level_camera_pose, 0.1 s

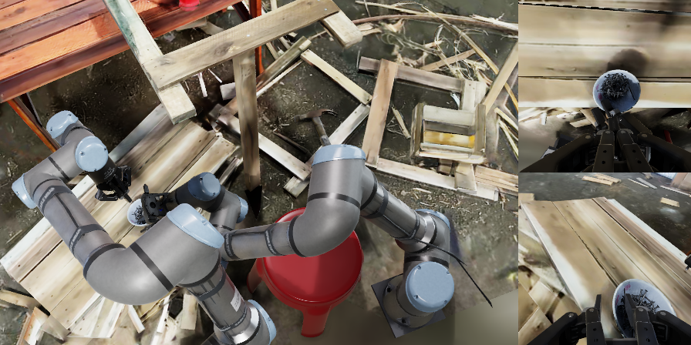R -348 1433 492, -68 72 -10, -27 -12 95, 35. L -382 1346 543, 35 89 -28, 58 3 81, 2. Camera 1606, 0 91 42, 100 0 0
R413858373432572490473488595035 L404837386535589472558503581002

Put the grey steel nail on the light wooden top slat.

R414854374431572490473488595045 L406811382534593484535503594000
